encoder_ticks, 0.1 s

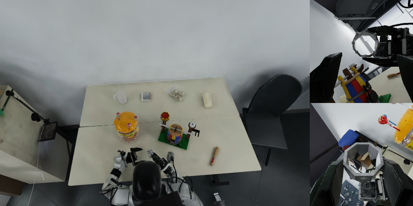R joints 5 -27 25 -38 90 6 28, 200 -15 208, 56 65 51, 59 12 -80, 42. L joints -29 35 -30 13 -53 -65 -72, 204 36 186, -10 -85 51, -74 -27 -61, 66. Camera -106 -13 1159, 57 -3 -82, -5 -100 0
2110,1735,2328,1612,3067,2115,2370,42,1720,2444,1706,2201,1447,1306,1230,66

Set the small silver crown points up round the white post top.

2101,1749,2343,1610,3057,2115,2369,0,1720,2444,1706,2201,1447,1306,1230,66
